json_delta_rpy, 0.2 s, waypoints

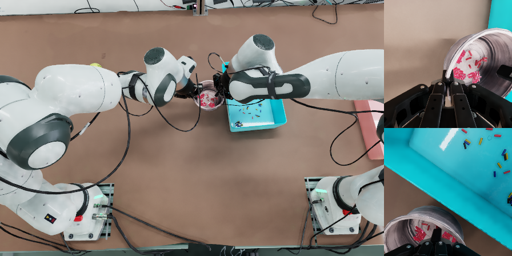R 423 -54 124, -2 30 -95, -80 -58 -17, 2. L 418 47 113, 2 -35 -94, 6 -93 35, 6. Camera -20 55 1069, 30 1 -96, -3 -100 -2

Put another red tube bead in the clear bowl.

{"right": {"position": {"x": 1.0, "y": 15.5, "z": 1.7}, "rotation": {"roll": 2.5, "pitch": 0.5, "yaw": 0.9}, "grip": 0.00}, "left": {"position": {"x": -0.1, "y": 0.1, "z": 0.0}, "rotation": {"roll": -0.1, "pitch": 0.0, "yaw": 0.0}, "grip": 0.00}}
